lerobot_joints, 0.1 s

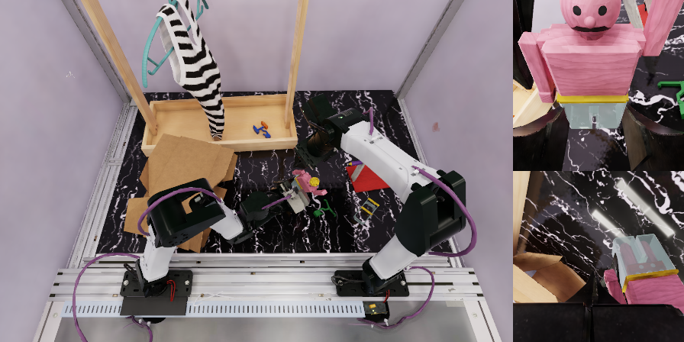R joints 26 95 82 -57 -1 79, 318 -101 162, 29 17 -94, -75 -56 -34, 0. L joints -62 117 41 76 -8 28, 277 -112 101, 59 -81 -1, -72 -52 -47, 54. Camera -118 7 853, 51 2 -86, 0 -100 -2
{"right_j1.pos": 26.5, "right_j2.pos": 95.4, "right_j3.pos": 82.1, "right_j4.pos": -57.2, "right_j5.pos": -1.0, "right_j6.pos": 79.5, "right_grip.pos": 0, "left_j1.pos": -61.8, "left_j2.pos": 117.4, "left_j3.pos": 40.9, "left_j4.pos": 75.8, "left_j5.pos": -7.6, "left_j6.pos": 28.2, "left_grip.pos": 62}

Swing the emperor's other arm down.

{"right_j1.pos": 26.1, "right_j2.pos": 90.4, "right_j3.pos": 88.1, "right_j4.pos": -67.1, "right_j5.pos": -0.9, "right_j6.pos": 79.6, "right_grip.pos": 0, "left_j1.pos": -61.5, "left_j2.pos": 117.5, "left_j3.pos": 40.9, "left_j4.pos": 74.9, "left_j5.pos": -8.6, "left_j6.pos": 27.4, "left_grip.pos": 16}
